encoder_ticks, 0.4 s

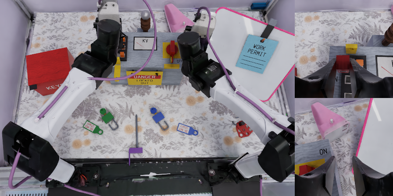R joints 32 95 74 -7 43 20, 447 -150 237, 91 -24 -34, -25 -97 1, 29. L joints -28 98 82 -10 -26 -10, 475 132 251, 92 0 -39, -1 -100 -3, 18. Camera 22 27 893, 31 -1 -95, -3 -100 0
2413,3133,2895,1966,2542,2272,29,1724,3163,2982,1937,1751,1933,18

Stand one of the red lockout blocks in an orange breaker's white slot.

2413,3133,2895,1966,2542,2272,30,1724,3172,2968,1997,1775,1934,5
